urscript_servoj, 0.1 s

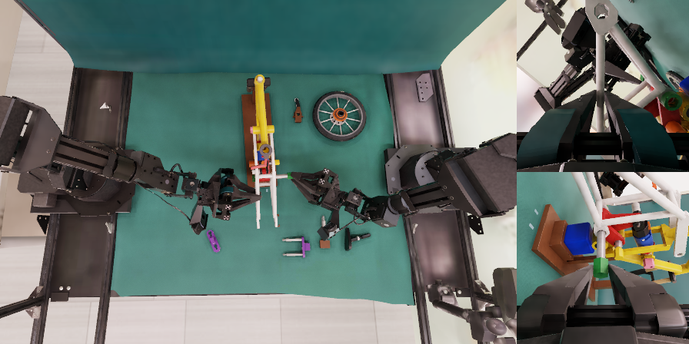R joints 25 21 59 53 -77 -88, -4 -85 96, 44 89 -12, 20 3 98, 16. L joints -9 7 52 -2 -49 135, -64 19 149, -12 -98 -18, 70 4 -71, 7. Camera -150 25 793, 22 -2 -97, 0 -100 2
servoj([0.4342, 0.3718, 1.0220, 0.9328, -1.3426, -1.5379]) # right
rq_move(188) # right
servoj([-0.1596, 0.1283, 0.9146, -0.0350, -0.8598, 2.3522]) # left
rq_move(227) # left

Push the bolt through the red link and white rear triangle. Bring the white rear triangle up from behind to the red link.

servoj([0.4229, 0.3779, 0.9986, 0.9232, -1.3305, -1.5494]) # right
rq_move(255) # right
rq_move(255) # left
